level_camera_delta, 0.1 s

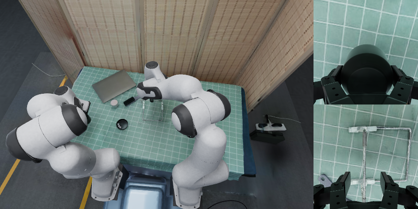R -11 1033 645, 0 100 -1, -4 -1 -100, 45. L -469 1063 495, 0 100 0, -7 0 -100, 67. Camera 1171, 2 87 49, 100 -2 0

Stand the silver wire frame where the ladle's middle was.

R498521504500500500499 L500500500500500500461
